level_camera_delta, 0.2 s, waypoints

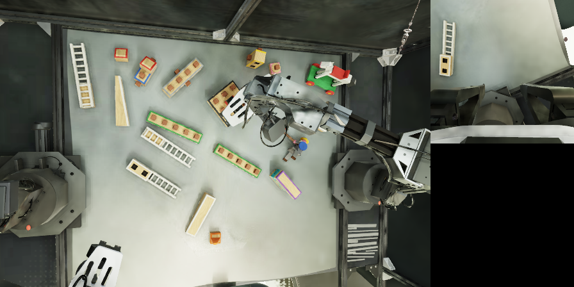R 214 644 88, -1 100 0, 77 1 64, 15. L -107 514 -247, 1 100 -5, -41 -4 -91, 50. Camera 711, 24 97 -4, 97 -24 0

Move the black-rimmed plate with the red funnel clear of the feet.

R502509500500500500485 L500500500500500500501
